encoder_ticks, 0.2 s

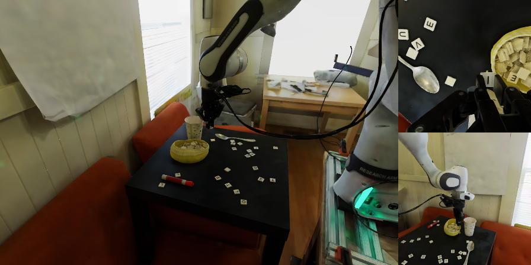R joints 10 19 -19 -125 11 142 12, 549 -87 119, -1 0 -100, 46 89 0, 17. Camera 206 666 520, 41 -78 -47, -88 -47 1
2165,2264,1830,623,2169,3669,2182,17

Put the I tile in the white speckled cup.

2147,2303,1831,728,2176,3606,2178,0
